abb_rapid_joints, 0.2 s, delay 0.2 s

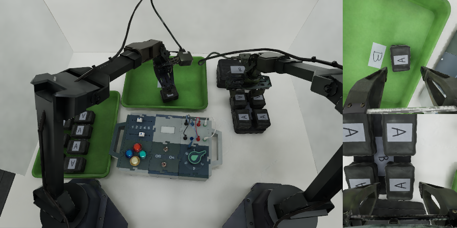R joints 5 23 16 -2 51 6, 403 -255 83, -1 0 -100, -2 100 0, 66. L joints -27 37 -12 -9 61 50, 446 36 97, 0 -16 -99, -96 -28 5, 66. Camera -3 0 746, 44 3 -90, 1 -100 -2
T_ROB_R: MoveAbsJ [5.5,22.7,15.9,-2.4,50.9,6.3], vmax, fine, tool0;
T_ROB_R: g_MoveTo 65.6;
T_ROB_L: MoveAbsJ [-27.1,36.8,-12.4,-8.7,61.0,49.6], vmax, fine, tool0;
T_ROB_L: g_MoveTo 65.9;

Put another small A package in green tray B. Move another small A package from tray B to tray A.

T_ROB_R: MoveAbsJ [5.4,24.7,16.2,-2.6,48.6,6.7], vmax, fine, tool0;
T_ROB_R: g_MoveTo 66.6;
T_ROB_L: MoveAbsJ [-30.4,44.5,-17.6,0.9,62.8,39.2], vmax, fine, tool0;
T_ROB_L: g_MoveTo 66.6;
